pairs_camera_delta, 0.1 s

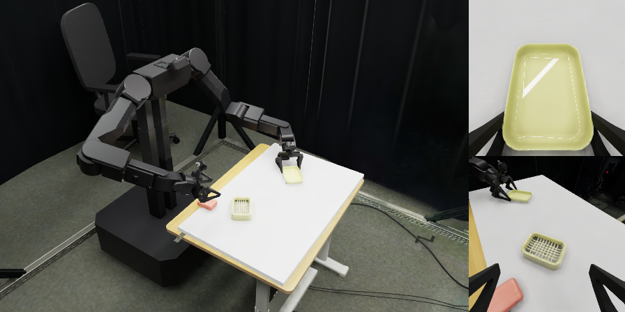R -84 126 1680, 84 16 51, 37 53 -77, 98. L 275 71 2044, 9 96 -27, -99 6 -10, 83. Camera 1225, 0 -83 -56

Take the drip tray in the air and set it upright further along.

R: position x=+0 y=+0 z=+0 rotation rx=+0.0 ry=+0.1 rz=+0.0 grip=+2 | L: position x=+0 y=+3 z=-7 rotation rx=-0.2 ry=+0.7 rz=+0.0 grip=+17
